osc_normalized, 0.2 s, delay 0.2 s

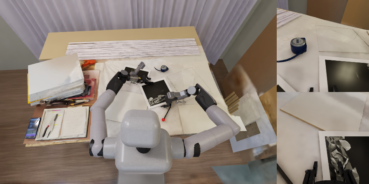R 390 -153 23, -6 77 -63, 96 21 17, 47. L 604 -73 23, 20 -85 -49, -93 -32 18, 47. Camera -149 19 1083, 52 1 -86, 1 -100 -1

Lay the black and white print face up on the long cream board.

[0.014, 0.007, -0.013, 0.000, 0.000, 0.000, -0.32, -0.013, -0.006, -0.019, 0.000, 0.000, 0.000, -0.33]
